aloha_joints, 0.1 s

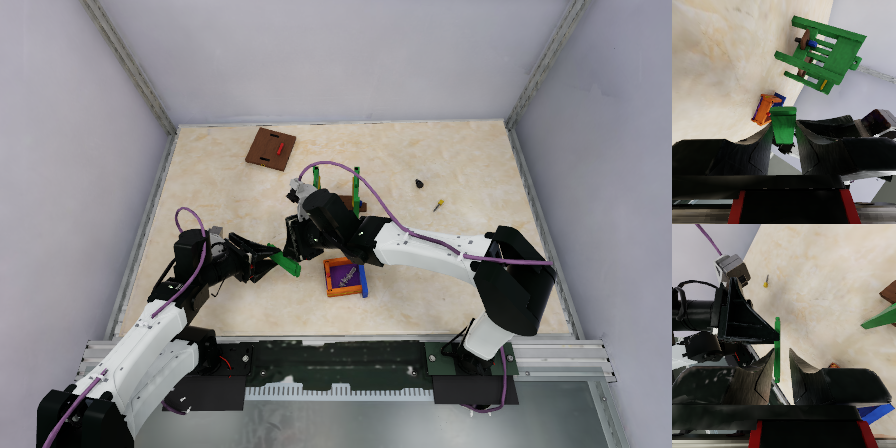R joints 57 96 64 -3 -8 29, 223 109 147, 31 76 -57, 61 -62 -49, 22. L joints -10 45 16 -6 29 -80, 218 153 119, 61 -61 -51, 48 -23 85, 33. Camera -108 -19 862, 48 3 -88, 0 -100 -3
[-0.177, 0.789, 0.275, -0.104, 0.510, -1.389, 0.38, 0.994, 1.681, 1.121, -0.051, -0.143, 0.513, 0.25]

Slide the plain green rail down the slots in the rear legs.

[-0.179, 0.787, 0.278, -0.099, 0.507, -1.386, 0.26, 1.019, 1.698, 1.104, 0.002, -0.131, 0.537, 0.25]
